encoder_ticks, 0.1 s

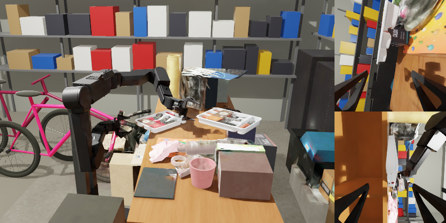R joints -8 6 97 -115 82 17 68, 258 149 16, 86 52 0, 0 0 100, 99. L joints 86 -42 -111 101 10 25 -40, 696 149 150, 96 -24 -16, -21 -19 -96, 100. Torso joints 17. Base. Camera 975 -1593 794, -24 91 -34, 97 25 0
1958,2121,3152,743,2985,2244,2823,99,3022,1567,789,3192,2160,2334,1588,100,17,0,0,2048

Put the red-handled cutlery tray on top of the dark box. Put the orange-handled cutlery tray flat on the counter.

1961,2114,3152,754,2986,2243,2823,99,3022,1580,774,3165,2105,2335,1626,99,17,0,0,2048
